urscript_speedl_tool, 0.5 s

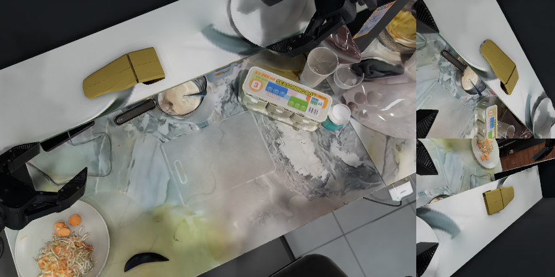R 106 594 358, -76 65 -3, -4 -1 100, 92. L -266 652 122, 37 66 66, 89 -4 -46, 102. Camera 1021, 0 97 23, 100 0 0

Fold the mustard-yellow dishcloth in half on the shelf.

speedl(in_tool([-0.067, 0.015, -0.110, -0.14, 0.01, 0.12]), a=5) # right
rq_move(26) # right
speedl(in_tool([0.105, -0.042, 0.100, 0.20, -0.14, -0.54]), a=5) # left
rq_move(107) # left
